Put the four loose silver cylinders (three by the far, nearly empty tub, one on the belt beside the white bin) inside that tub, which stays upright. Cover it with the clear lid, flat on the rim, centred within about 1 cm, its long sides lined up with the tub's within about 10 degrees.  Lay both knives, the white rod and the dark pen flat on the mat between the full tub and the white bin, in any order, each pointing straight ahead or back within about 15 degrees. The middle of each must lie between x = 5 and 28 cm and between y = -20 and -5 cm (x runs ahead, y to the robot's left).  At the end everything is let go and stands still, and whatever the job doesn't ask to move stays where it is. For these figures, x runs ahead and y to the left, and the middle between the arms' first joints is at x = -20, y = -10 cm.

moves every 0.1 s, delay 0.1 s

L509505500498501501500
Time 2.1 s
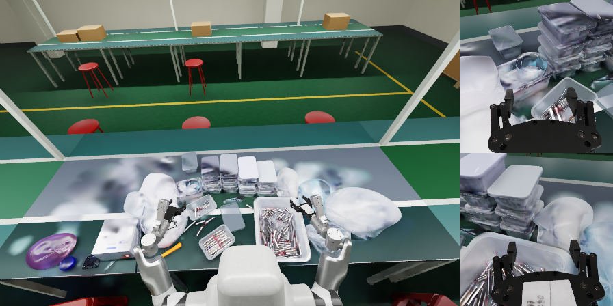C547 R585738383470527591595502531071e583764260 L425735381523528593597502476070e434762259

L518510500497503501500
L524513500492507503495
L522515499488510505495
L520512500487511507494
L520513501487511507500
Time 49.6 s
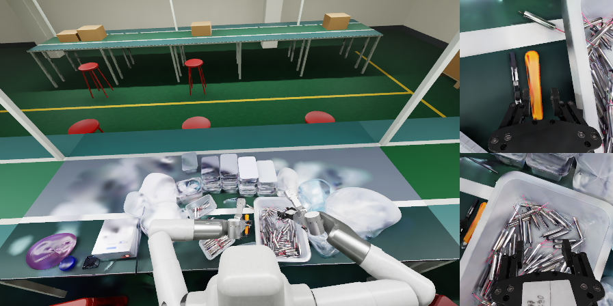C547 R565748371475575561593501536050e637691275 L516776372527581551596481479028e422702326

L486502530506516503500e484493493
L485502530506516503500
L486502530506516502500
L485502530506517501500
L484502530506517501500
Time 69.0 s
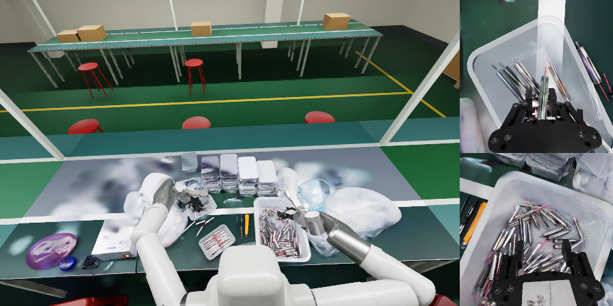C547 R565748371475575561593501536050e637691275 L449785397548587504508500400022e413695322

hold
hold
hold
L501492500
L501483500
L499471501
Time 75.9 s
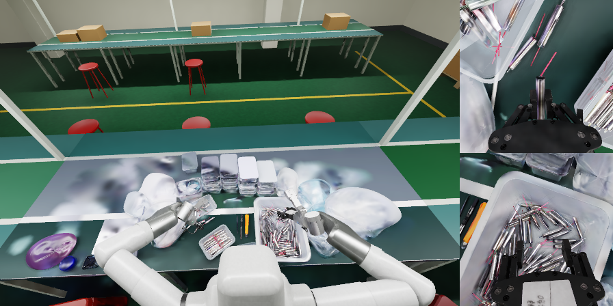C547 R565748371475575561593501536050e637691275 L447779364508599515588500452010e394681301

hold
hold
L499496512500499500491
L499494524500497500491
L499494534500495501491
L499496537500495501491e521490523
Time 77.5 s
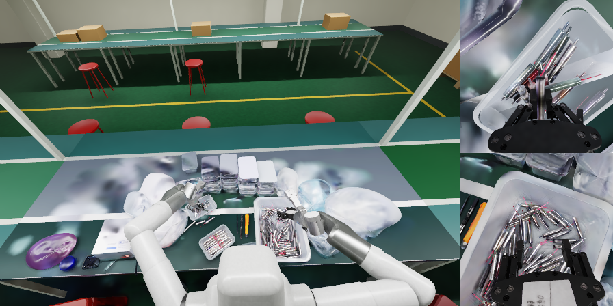C547 R565748371475575561593501536050e637691275 L444784395505598517595500469011e412683320

L500501500500500501512
L502501499
L503501499
L503501499
L502501499
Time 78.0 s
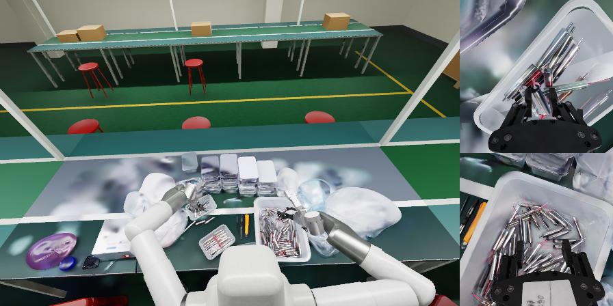C547 R565748371475575561593501536050e637691275 L444785396504599517595501469022e413683321

L502492499
L502483499
L500472501500500500511
L499466502501500500511
L499477503501500500508
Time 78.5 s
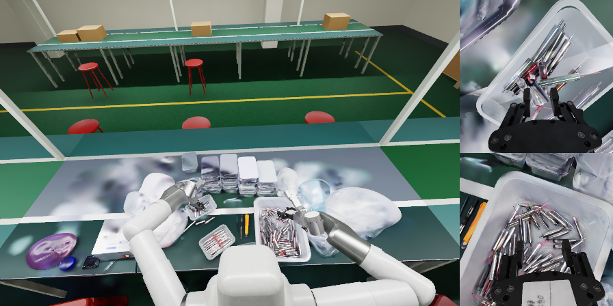C547 R565748371475575561593501536050e637691275 L445778395505599515595500468029e412680320

L499491502
hold
hold
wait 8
L505498493502501499500
L510497485503501499500
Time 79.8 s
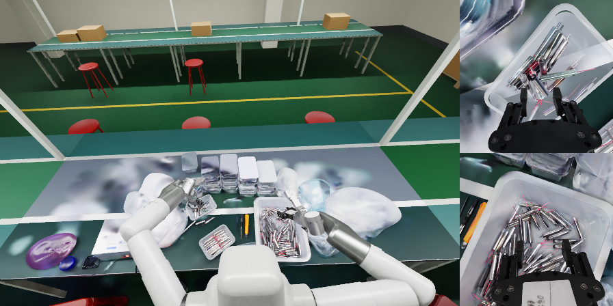C547 R565748371475575561593501536050e637691275 L444774395505599517595501468034e410678318

L513497481508503497500
L513498482514505496500
L511499480516504495500
L513500479515504495500
L513501479515505495500
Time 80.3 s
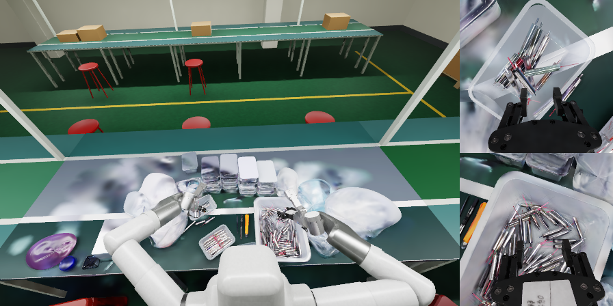C547 R565748371475575561593501536050e637691275 L450773388510592537593504464034e399678307

L513501479515505494500e474519470
L513503478514504493500e476522470
L514505478514504493500
L514508481513503493500
L511511483511503494500
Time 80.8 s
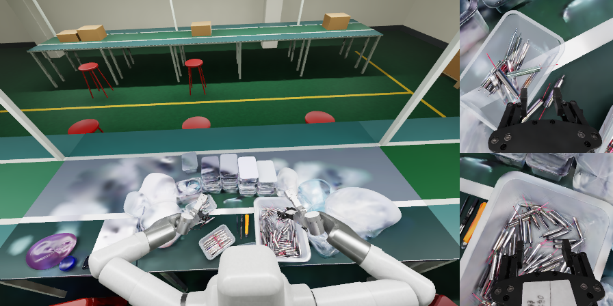C547 R565748371475575561593501536050e637691275 L455772382520578560591508459034e389685294

L508511486508502495500
L505511490504501496500e496514492
L504510495502501498500e498513496
L503509498502501498500
L503508499
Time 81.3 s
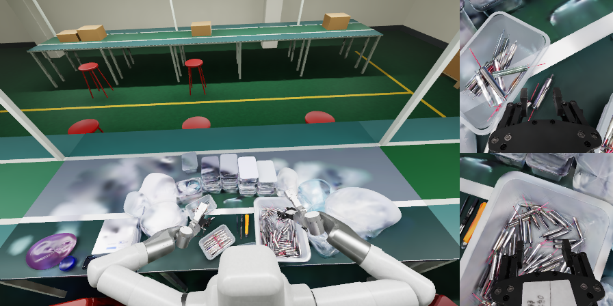C547 R565748371475575561593501536050e637691275 L459776377527567569590508457034e387692289

L502508499502500499500
L503508499502501499500
L503508498
L502504499
L502501499e499504498
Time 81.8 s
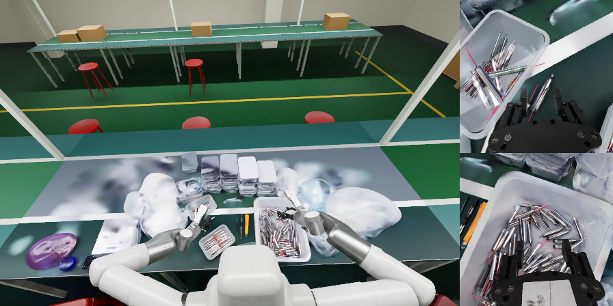C547 R565748371475575561593501536050e637691275 L459779378529564571590508457034e387694290

L502501499e499504498
L501501499
hold
hold
hold
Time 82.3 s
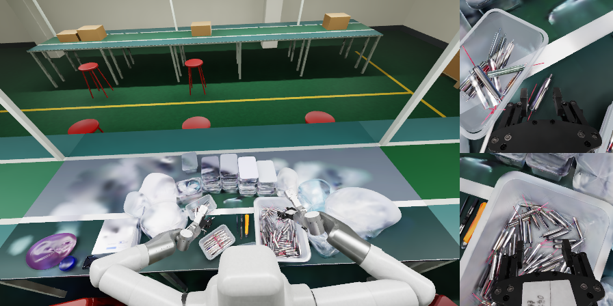C547 R565748371475575561593501536050e637691275 L460780377529564571590508456034e387694289

L500511497500499499500
L499523494500498498500
L504528502
L509525512498499500500
L510516515
L507512512
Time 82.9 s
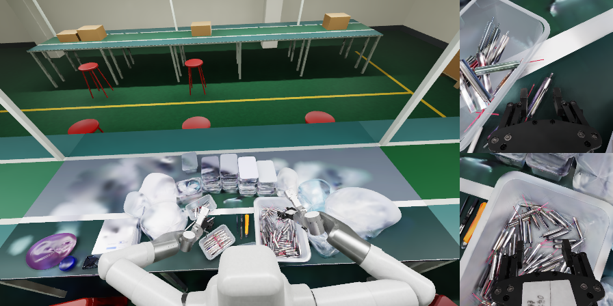C547 R565748371475575561593501536050e637691275 L461789380529564572591506458034e390698296

L503508506500500500478
L502505502500500500478
L501502500500500500473
L500502500500500500484
L500502499500500500490
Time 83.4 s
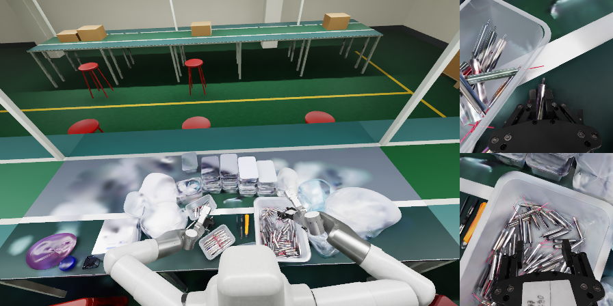C547 R565748371475575561593501536050e637691275 L463791382529563572591506459011e392700299

L500502499500500500490
L500502499500500500490
L500491499
L500479499
L500462501
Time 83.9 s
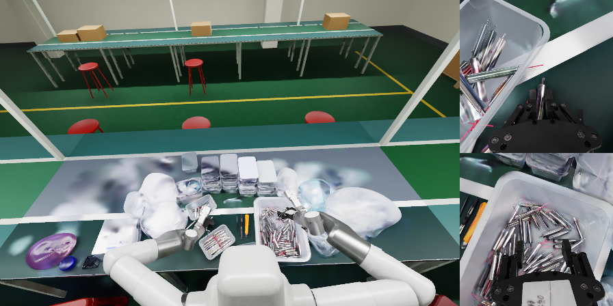C547 R565748371475575561593501536050e637691275 L463790382529564571591506458011e392699298

L500453502
L500467503
L500486503
hold
hold
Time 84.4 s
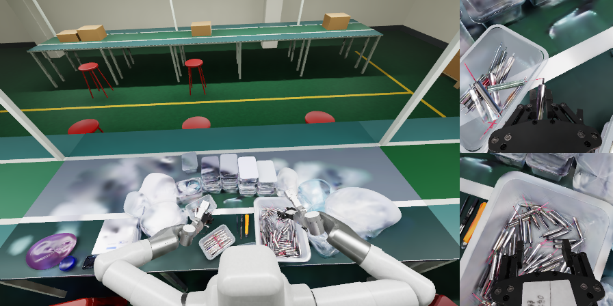C547 R565748371475575561593501536050e637691275 L463777382529563572591506459011e389694294

hold
L497494507498499501490
L494490514496498501490
L490488527494497502490
L487494534491496503490
L490494530493496502490
L490501529493496502490
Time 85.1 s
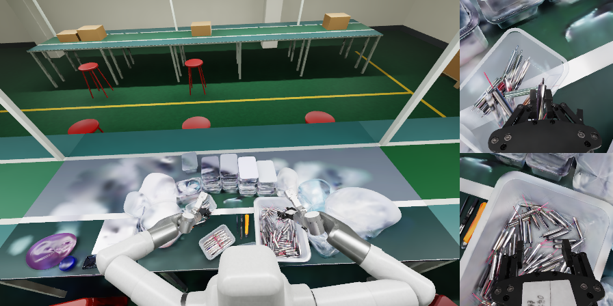C547 R565748371475575561593501536050e637691275 L458775391523573564593503463011e391691298

L489509530490495502490
L492505524494496502490
L496510515497498501490
L497520509497499500490
L497522506
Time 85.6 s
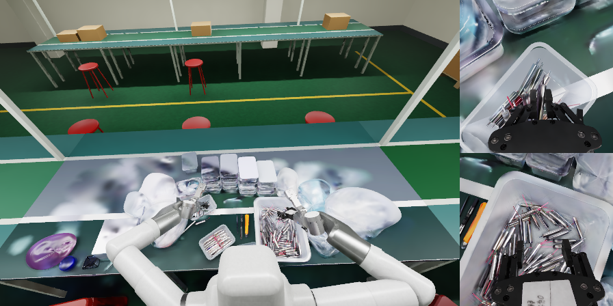C547 R565748371475575561593501536050e637691275 L453779401519580557595501468011e397690307

L499519502
L501511500499500501514
L501505499499500501513
L501501500500500500511
hold
